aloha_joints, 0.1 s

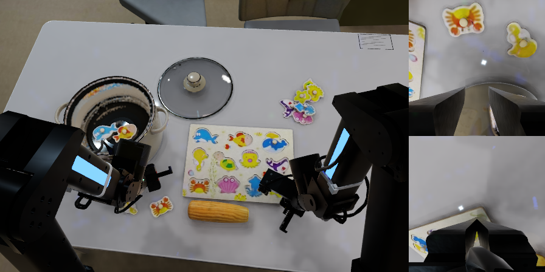R joints 16 121 22 31 2 -45, 239 -175 23, 29 10 -95, -81 55 -19, 0. L joints -16 103 24 13 -7 -31, 266 196 97, 38 6 -92, -27 96 -5, 28. Camera -1 0 850, 46 5 -89, -1 -100 -6
[-0.284, 1.795, 0.418, 0.220, -0.126, -0.546, 0.33, 0.276, 2.120, 0.388, 0.533, 0.037, -0.782, 0.00]

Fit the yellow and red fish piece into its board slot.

[-0.143, 1.681, 0.622, -0.143, -0.051, -0.436, 0.35, 0.268, 2.129, 0.381, 0.498, 0.032, -0.792, 0.00]
